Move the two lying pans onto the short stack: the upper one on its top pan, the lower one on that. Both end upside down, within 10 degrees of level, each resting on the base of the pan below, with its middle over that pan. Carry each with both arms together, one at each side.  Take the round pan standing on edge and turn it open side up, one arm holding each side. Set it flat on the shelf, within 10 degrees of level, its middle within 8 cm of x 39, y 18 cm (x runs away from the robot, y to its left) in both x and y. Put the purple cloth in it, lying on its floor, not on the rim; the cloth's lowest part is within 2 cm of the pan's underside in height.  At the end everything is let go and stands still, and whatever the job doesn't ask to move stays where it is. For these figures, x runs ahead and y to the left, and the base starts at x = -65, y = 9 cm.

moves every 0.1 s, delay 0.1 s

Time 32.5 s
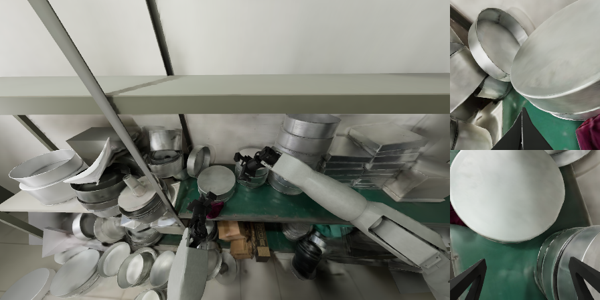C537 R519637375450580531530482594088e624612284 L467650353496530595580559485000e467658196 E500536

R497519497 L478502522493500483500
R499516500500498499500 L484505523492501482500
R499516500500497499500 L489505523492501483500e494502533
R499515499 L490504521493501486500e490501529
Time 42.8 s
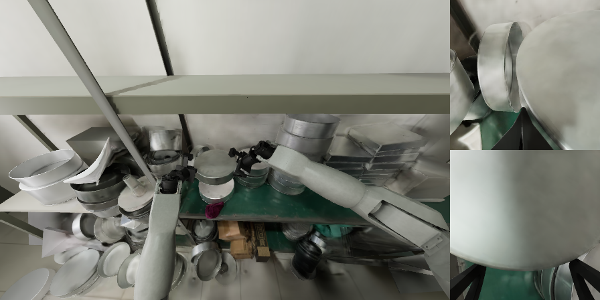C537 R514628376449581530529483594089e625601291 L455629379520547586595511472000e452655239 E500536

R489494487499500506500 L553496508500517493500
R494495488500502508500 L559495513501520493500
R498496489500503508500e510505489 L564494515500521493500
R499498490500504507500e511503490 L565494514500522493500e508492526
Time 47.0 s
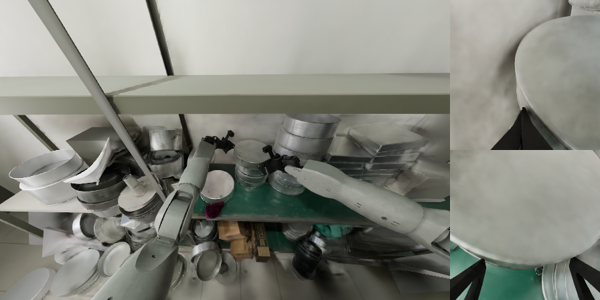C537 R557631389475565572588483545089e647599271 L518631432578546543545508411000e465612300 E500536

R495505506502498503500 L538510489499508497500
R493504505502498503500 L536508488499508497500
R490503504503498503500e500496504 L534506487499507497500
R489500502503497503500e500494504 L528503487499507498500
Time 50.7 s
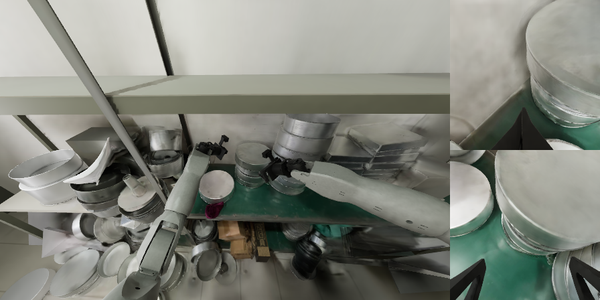C537 R550631374465569563578484561089e653588270 L500632415556557560567511427000e450633281 E500536

R485512494498494496500e495492511 L467517478499487505500
R487508497499494496500 L466517478500487505500
R487506500500494496500 L467516478500488505500
R487513499499494495500 L468519477500489505500
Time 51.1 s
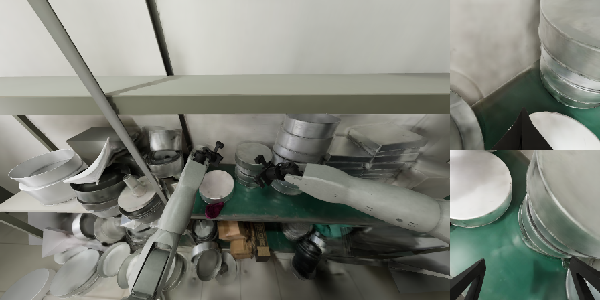C537 R542634371461572557570483569089e651587274 L490637406544560567577514438000e448641269 E500536

R487518498497494494500 L466519478501488504500
R486518498497494495500e490493516 L466518478501488503500
R486516502498494495500e489490518 L468521477501489503500
R487511506499494494500 L470521478501490503500
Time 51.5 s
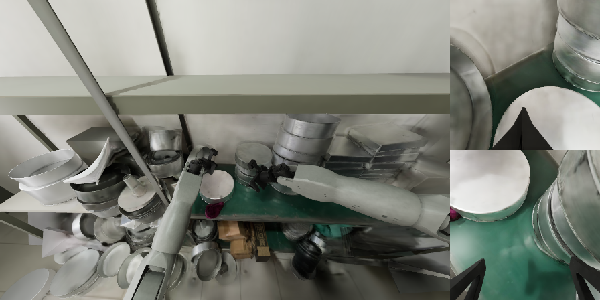C537 R535644367459578548561484578089e646586280 L479643397533560573584517449000e448648256 E500536

R487510508500494494500 L471520478501490502500e512515467
R485516505499494494500 L471520479502490501500e517515466
R485522504498493494500 L474521479503491500500
R485522505498493494500 L476522478503492500500
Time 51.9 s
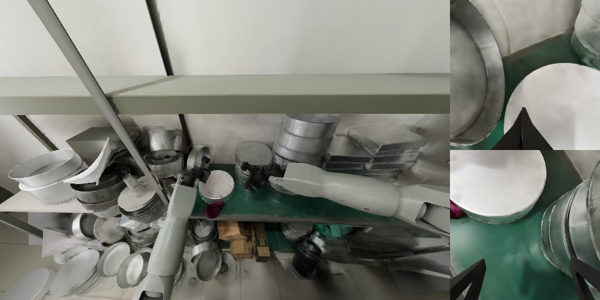C537 R528649369459581542551481584089e640585287 L468650389523558578590518460000e451654244 E500536

R485522508498494494500 L473523479503492500500
R485519511499494493500 L471522480504492500500
R487517511499494494500 L474520482504492500500e516507471
R491511507499497496500 L484514488502495500500e516504481
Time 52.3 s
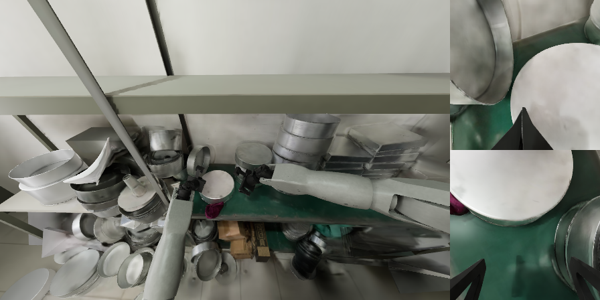C537 R521658370461585535540482590089e632586293 L459658381518553583593518469000e455657232 E500536

R495510508500498496500e488508506 L488511491502496500500
R497512507500498496500e488509504 L488508494503496500500
R499514507500499496500 L485508493502496500500
R499514504499499496500 L485510493501496500500
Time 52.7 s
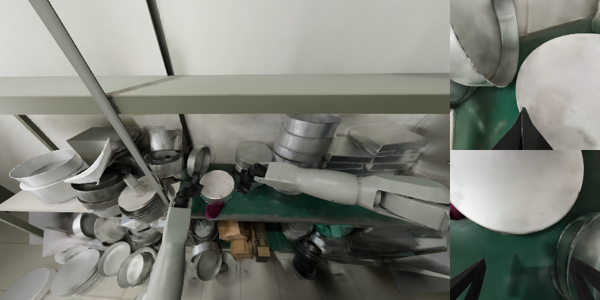C537 R518660373462587533536481591089e627586297 L456662378516551585594517472000e459658226 E500536

R498512502499498497500 L488507494502497501500
R500506504e495508500 L490504497502497501500
R502504506501500498500e496509499 L490504497501497501500
R502507505 L489503498501497501500
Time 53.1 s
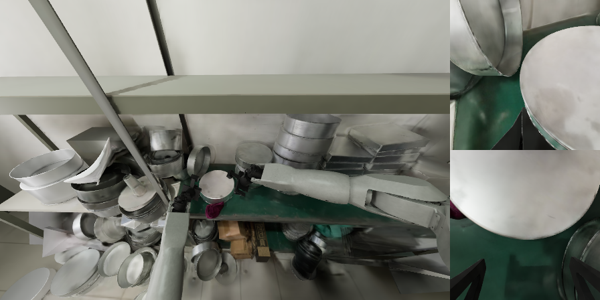C537 R516661374462587531532481593089e624588298 L455665376515549586595517474000e460659223 E500536

R502512503499500497500 L488504497501497501500
R500512501499499497500 L488505497501496501500
R502507502 L491504498501497501500
R504503503 L494501499
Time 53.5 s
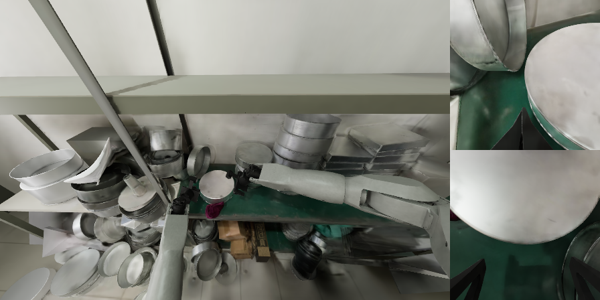C537 R514665373464589529530482594089e622589299 L453666375513548587595517476000e460659222 E500536

R505502503e501506497 L494499500
R506502503e501506497 L494499501
R506504503 L494500501
R506505501 L493500501
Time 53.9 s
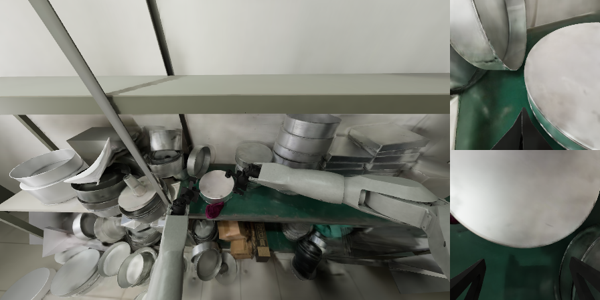C537 R514664374463588530530481594089e622590299 L453666375513548587596517476000e460659221 E500536

R505504501 L494499501
R503502501 L496499500
R502501501 L498500500
R502501501
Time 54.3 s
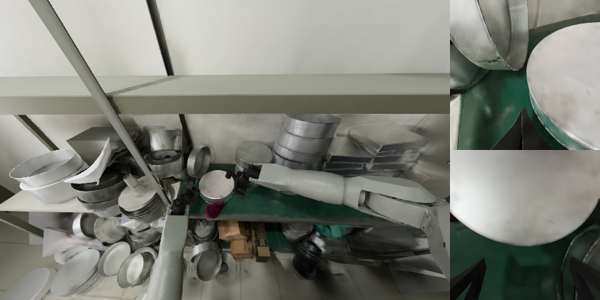C537 R515665373464589529530481594089e622590299 L452666375512548587596518477000e460659221 E500536

R502500501
hold
hold
hold
